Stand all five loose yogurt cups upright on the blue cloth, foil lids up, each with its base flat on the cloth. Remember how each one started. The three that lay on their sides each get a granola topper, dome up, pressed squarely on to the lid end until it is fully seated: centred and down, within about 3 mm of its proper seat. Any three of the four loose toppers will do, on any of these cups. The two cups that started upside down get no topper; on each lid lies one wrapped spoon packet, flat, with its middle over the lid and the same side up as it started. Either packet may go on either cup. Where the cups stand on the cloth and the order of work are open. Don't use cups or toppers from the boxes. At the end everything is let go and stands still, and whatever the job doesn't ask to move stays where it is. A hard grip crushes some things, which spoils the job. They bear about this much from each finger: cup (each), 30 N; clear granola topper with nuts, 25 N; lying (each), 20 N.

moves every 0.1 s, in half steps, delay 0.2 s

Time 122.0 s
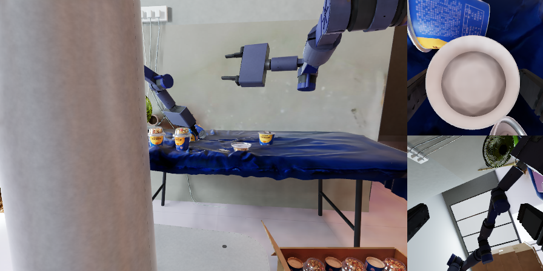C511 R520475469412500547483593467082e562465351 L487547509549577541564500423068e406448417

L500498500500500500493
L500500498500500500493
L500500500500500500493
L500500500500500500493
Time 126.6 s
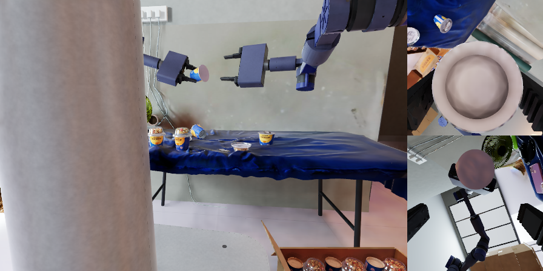C511 R518476471413503548485593467082e561465352 L495481492595529488530425559055e402451418

R433502565513518471500e466494512
R457494543511512482500e477496510
R482496513505504493500e491498504
R496500503
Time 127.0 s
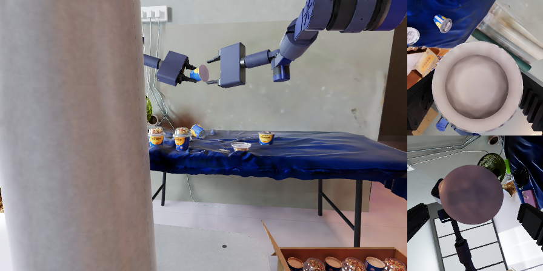C511 R504478484421516560500597474082e555464353 L495481492595529488530425559055e402451418

hold
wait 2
R496502503
R495504505
R493504505
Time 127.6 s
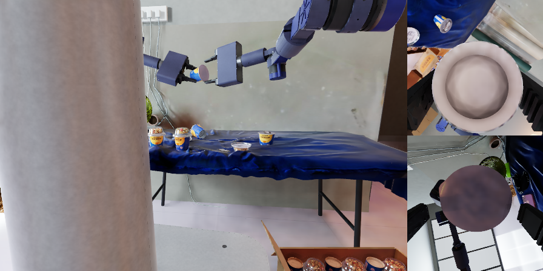C511 R502478485422517561502597476082e554464354 L495481492595529488530425559055e402451418

R493504505
R495504505
R498502502
R496500503
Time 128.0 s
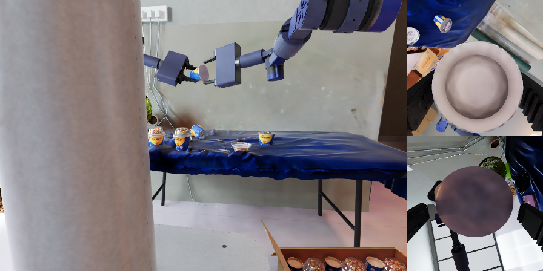C511 R501478486422517561502597475082e553463355 L495481492595529488530425559055e402451418

R495500505
R493500505
R493502505
R495502505
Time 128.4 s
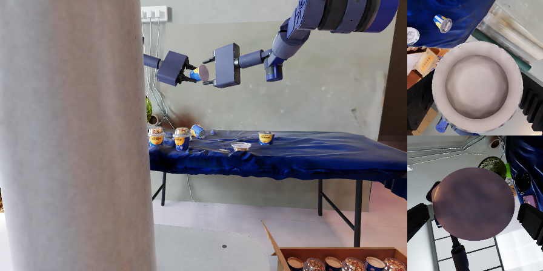C511 R500479487422517561501597475082e552463356 L495481492595529488530425559055e402451418

R495500505
R493500505
R493500505
R494500503
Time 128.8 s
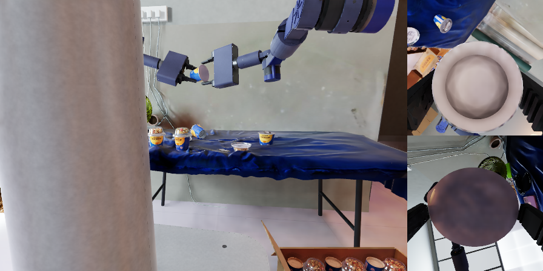C511 R499479488422517561501597475082e552463357 L495481492595529488530425559055e402451418

hold
hold
hold
hold
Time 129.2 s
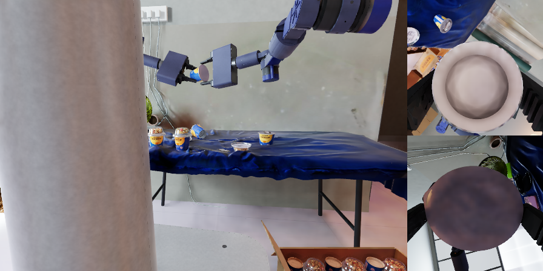C511 R498479489422517561501597475082e551463357 L495481492595529488530425559055e402451418

R500502500498498500495
R500500500500498500495
R500500500500500500493
R500502500500500500493
R500500500500500500493
R500500500500500500493
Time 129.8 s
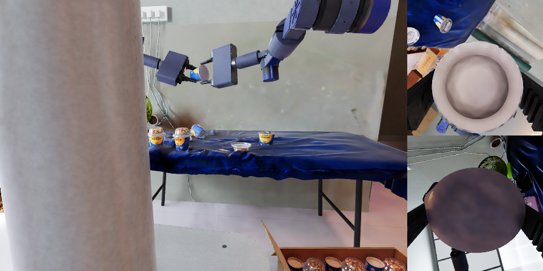C511 R498479489422517561502597476075e551463358 L495481492595529488530425559055e402451418

R500500500500500500493
R500498500500500502495
R500500500500500500495
R500500500498500500506
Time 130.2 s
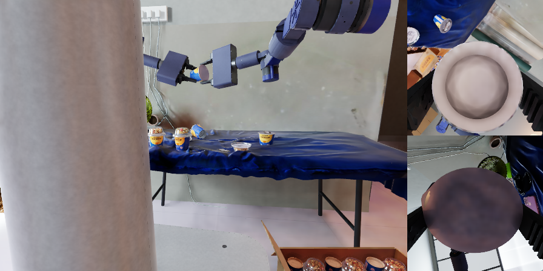C511 R498479489422517561502597476072e551463358 L495481492595528488530425559055e402451418

hold
hold
hold
L500500500500500500527
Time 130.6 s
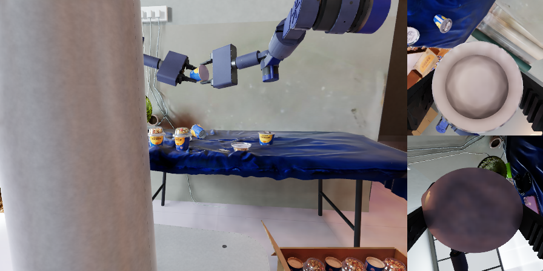C511 R498479489422517561502597475072e551463358 L495481492595529488530425559055e402451418

L500500500500502500527
L500500500500500500516
hold
hold
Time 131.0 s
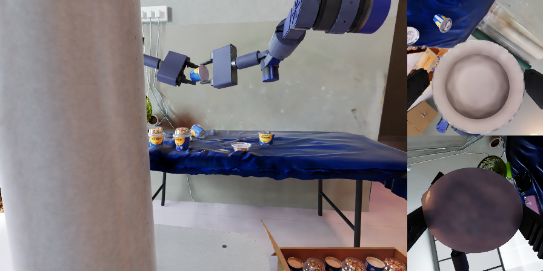C511 R498479489422517561501597475072e551463358 L495481492595528488530425559080e402451418

hold
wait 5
L467490506e484506501
L401470514e455516500
L387470515e449518497
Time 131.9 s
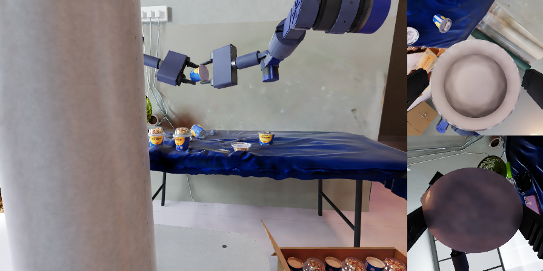C511 R498479489422517561501597475072e551463358 L494480493595528488529425559081e401451418

L440488507e473510499
L488498502
hold
hold
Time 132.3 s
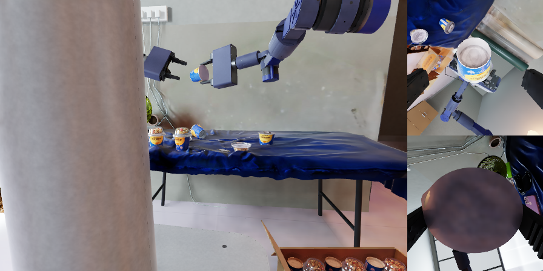C511 R498479489422517561501597475072e551463358 L478476495595528489529425559081e395454417

hold
R501508506500502498500e499500504
R504526524493506495500e497496515
R508548543484510493500e492492532
R510566563480514490500e489488549
R512580573477518486500e487482559
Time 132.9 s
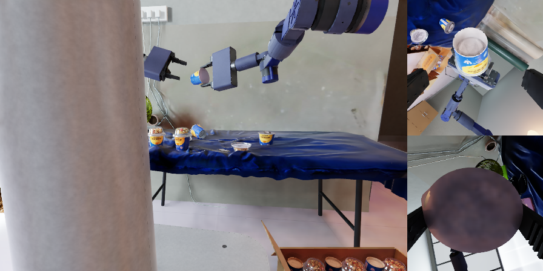C511 R499484492424521562503596471072e551462360 L478476495595528489529425559081e395454417

R513588581472522483500e483476570
R511590581472522481500e480470579
R507582580476522480500e479462583
R502572575478522480500e477456584
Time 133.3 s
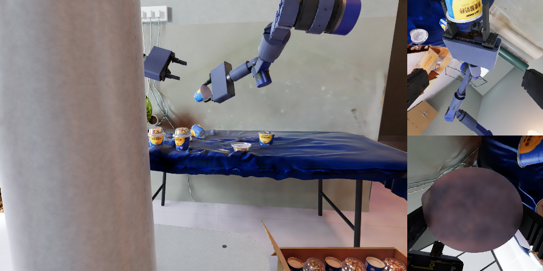C511 R501502508437542566508587452072e548458373 L478476495595528489529425559081e395454417

R492558567481518477500e475450584
R484546556487514476500e476446578
R476524555492512479500e475442576
R470510544496508480500e478440567
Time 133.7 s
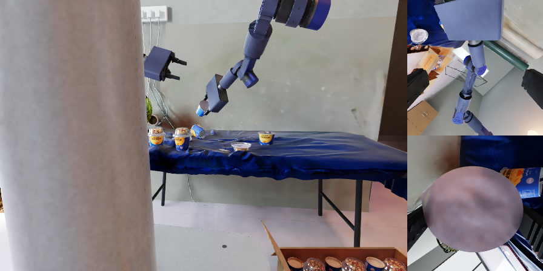C511 R501518522456561566512577437072e543448390 L478476495595528489529425559081e395454417

R463494539501504482500e478442559
R457486532503502485500e479444551
R456478524506500487500e481450540
R461476518506498489500e485460531
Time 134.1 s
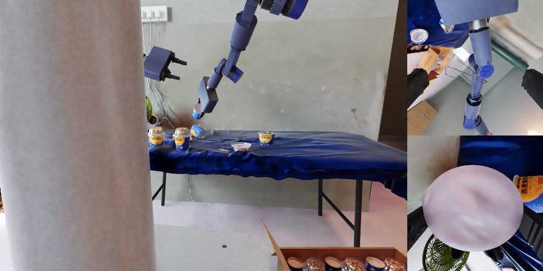C511 R495520531469568566519573434072e538436404 L478476495595528489529425559081e395454417

R470480514507496493500e490470522
R483490505e494482511
R492496501e499494504
hold
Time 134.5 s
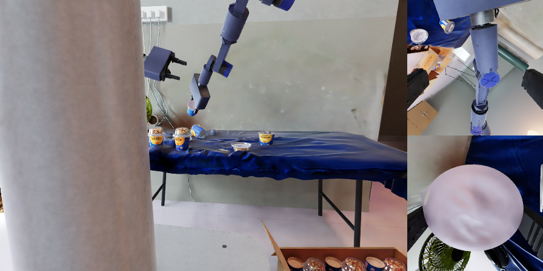C511 R487517534472567569524574437072e535428410 L478476495595528489529425559081e395454417

hold
hold
hold
R505510493
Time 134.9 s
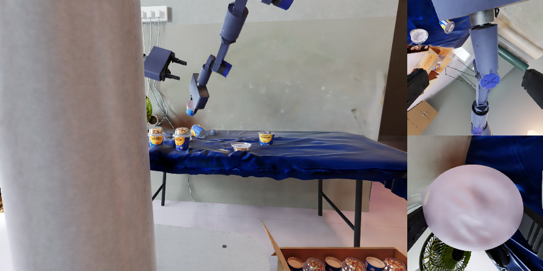C511 R487516534472567569524574437072e535428411 L478476495595528489529425559081e395454417

R508520488
R508522486
R509522484
R511524484
R508520488
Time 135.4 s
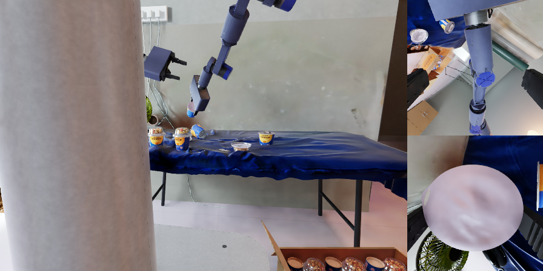C511 R488519532472567569524574438072e536430409 L478476495595528489529425559081e395454417

R508518488
R510520486
R510524486
R509524484
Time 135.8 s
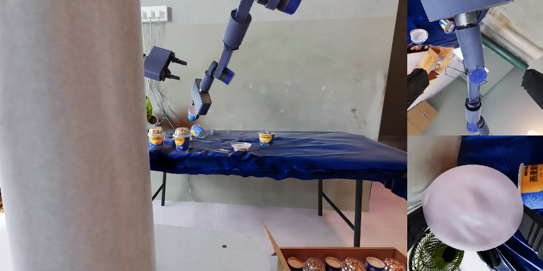C511 R490523529472567569524574438072e537433407 L478476495595528489529425559081e395454417

R509524484
R508518488
R511508484
R514502479
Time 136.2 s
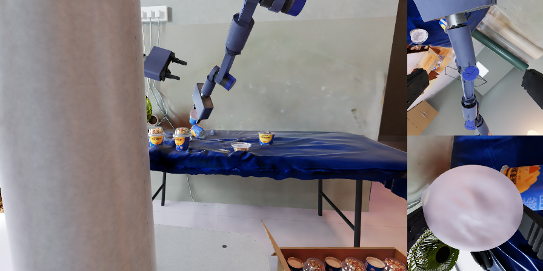C511 R491528526472567569524574438072e539436404 L478476495595528489529425559081e395454417

R515506473
R513504473
R515506471
R515506471
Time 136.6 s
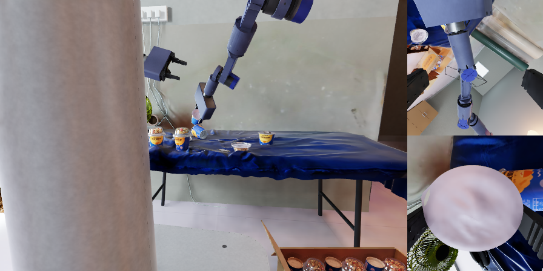C511 R494527523472566570524575438072e538443396 L478476495595528489529425559081e395454417

R513504473
R509504482
R511504482
R514502477
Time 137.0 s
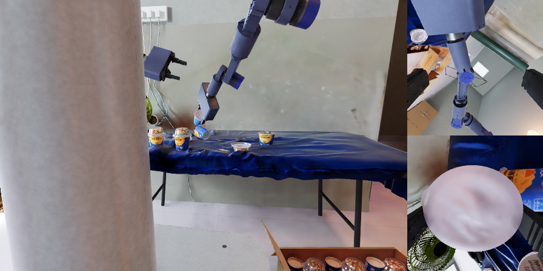C511 R497528518472566570524575438072e538448388 L478476495595528489529425559081e395454417

R515504473
R515504473
R515504473
R514502475
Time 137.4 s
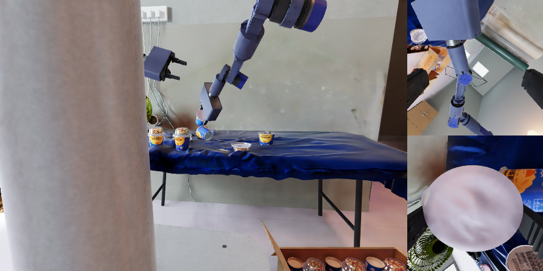C511 R500528514472566570524575438072e539452382 L478476495595528489529425559081e395454417

R514502475
R511502482
R497464505
R484422523
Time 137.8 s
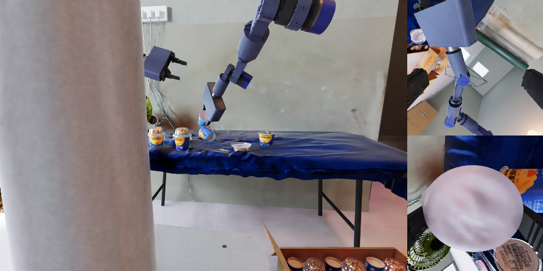C511 R503528509472566569525575438072e539454376 L478476495595528489529425559081e395454417

R516422487484500491500
R553432445469498485500
R568442426465498484500e486498490
R568438430465500484500
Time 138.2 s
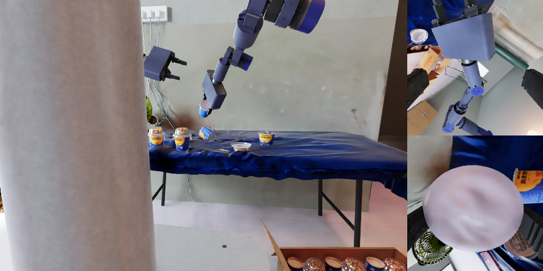C511 R505514507475573563528568432071e533453375 L478476495595528489529425559081e395454417

R566436431465498484500
R564436431465498484500
R567436433465500484500
R567438433466500484500
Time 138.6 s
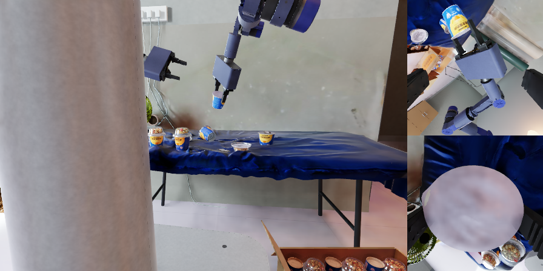C511 R520502491484590540536543417072e532452376 L478476495595528489529425559081e395454417

R538462462482498491500
R509488494
hold
hold
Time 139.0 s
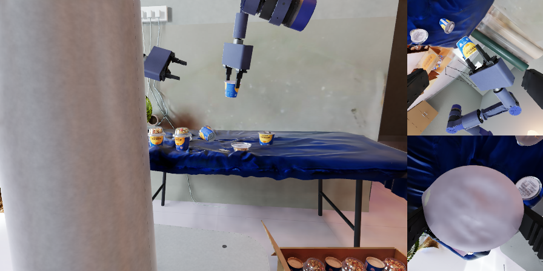C511 R530491481491597524539525411072e534450381 L478476495595528489529425559081e395454417

R537568469489510498500e524520477
R619704386473528495500e579560420
R596660405479522496500e563548433
R623676361474526491500e575546413
R628672354476528492500e581542408
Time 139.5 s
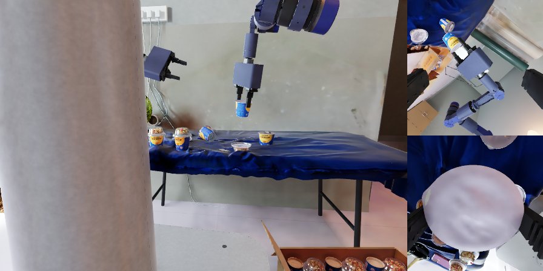C511 R543515468495599513529514405072e542456373 L478476495595528489529425559081e395454417

R581600401482514493500e548522442
R517516485
hold
hold
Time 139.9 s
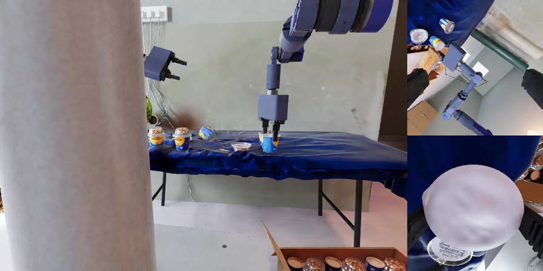C511 R561540447501600500517500401072e553463360 L478476495595528489529425559081e395454417

hold
R500504500
R498506500
R498508500502502502500
R500508500
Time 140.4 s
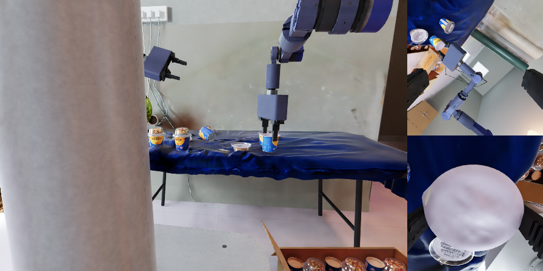C511 R561540447501600501517501401072e553463360 L478476495595528489529425559081e395454417

R500506500
R500506500
R500506502
R500506500
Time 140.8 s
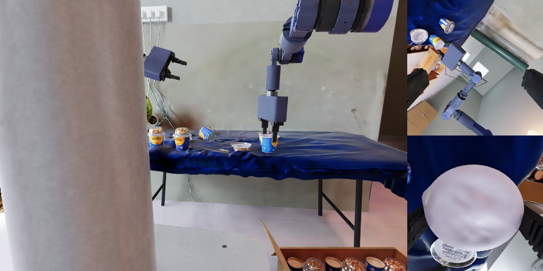C511 R561541448500600502516502401072e553463360 L478476495595528489529425559081e395454417

R500506500
R502506500
R502504500
R500504500
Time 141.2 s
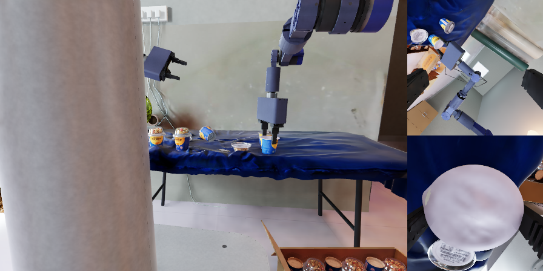C511 R561543448500600502516502401072e553463360 L478476495595528489529425559081e395454417

R500500500
R500500500
hold
hold
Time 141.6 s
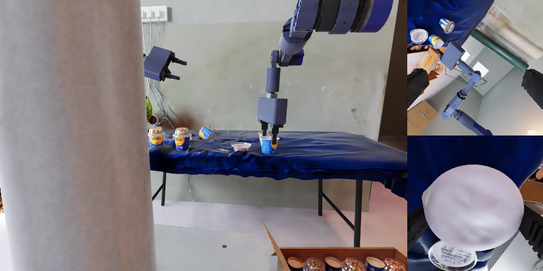C511 R561543448500600502515502401072e553463360 L478476495595528489529425559081e395454417

R500500500500500500514
R500500500500500500511
R500500500500500500506
hold
hold
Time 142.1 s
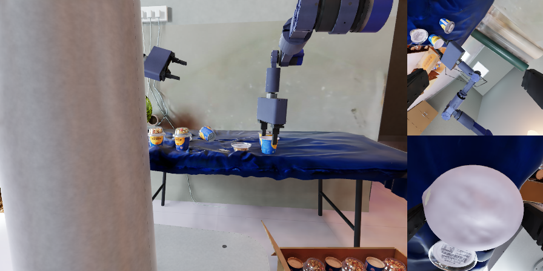C511 R561543448500600502515502401082e553463360 L478476495595528489529425559081e395454417

hold
R500452500
R500402500
R475392507500484500500
R449404511500466500500
R441404513500460500500
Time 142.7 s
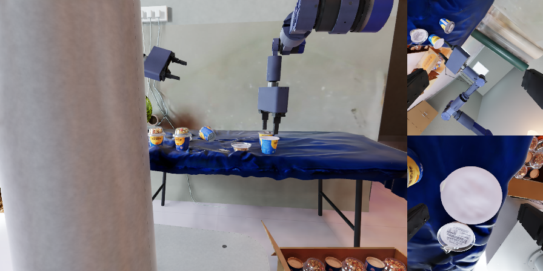C511 R560531448500600501518501402082e553463360 L478476495595528489529425559081e395454417

R442404515500462500500
R442402515500462500500
R442400515502462500500
R442402517502462500500
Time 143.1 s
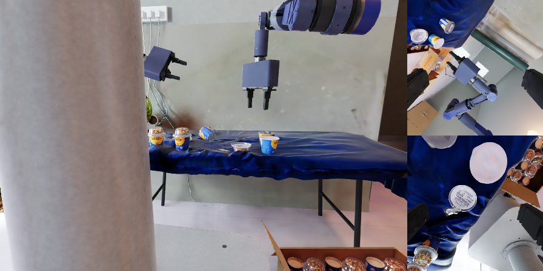C511 R548510450499600501545501411082e552461366 L478476495595528489529425559081e395454417

R440402517500462500500
R465442511500478500500
R491484504
hold
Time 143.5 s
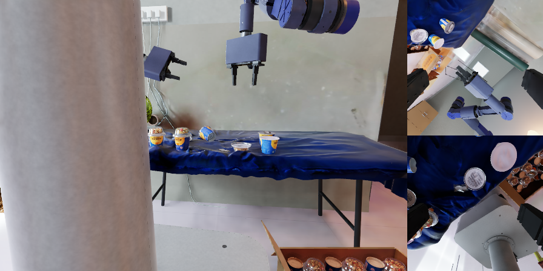C511 R536490453499600501567502426082e552457375 L478476495595528489529425559081e395454417

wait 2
R500504502500498500500e500500500
R495512507500488500500e502500500
R488526512500476500500e504500501
R483538515502466500500e506500501
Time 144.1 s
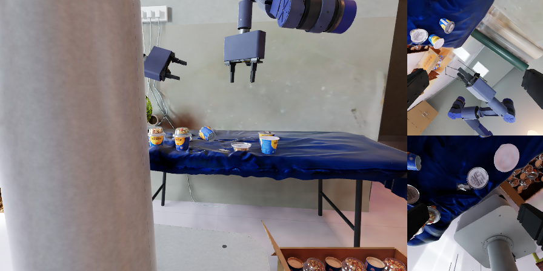C511 R535490454499600502570502429082e552457377 L478476495595528489529425559081e395454417

R477550519502458500500e509500502
R473560519500450498500e509498504
R473566517500446498500e509498506
R470574516500442500500e511500504
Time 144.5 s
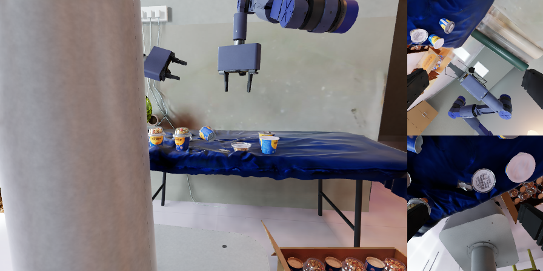C511 R531499457499600502587501451082e553457377 L478476495595528489529425559081e395454417

R471582509500440500500e513500504
R472584505500440500500e513500504
R478582500500442500500e511498504
R481580497500444498500e511498504
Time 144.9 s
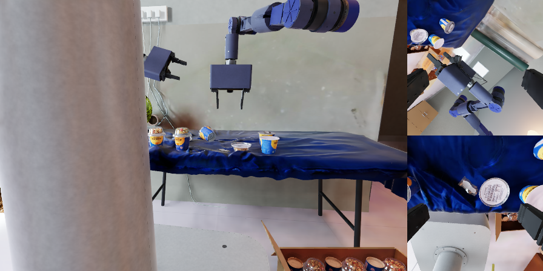C511 R524516460499600502600501495082e555457378 L478476495595528489529425559081e395454417

R484578493500448498500e511498506
R490570488498454500500e511498504
R494562487498460500500e509500502
R496550491500468500500e507498503
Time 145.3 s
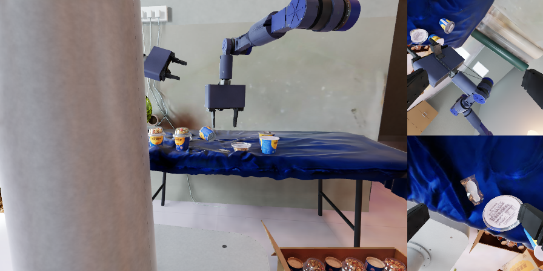C511 R520533458499600501593500536082e558456379 L478476495595528489529425559081e395454417

R499538492500476500500e505500503
R501522494500488500500e502500502
R500506498e500500502
hold
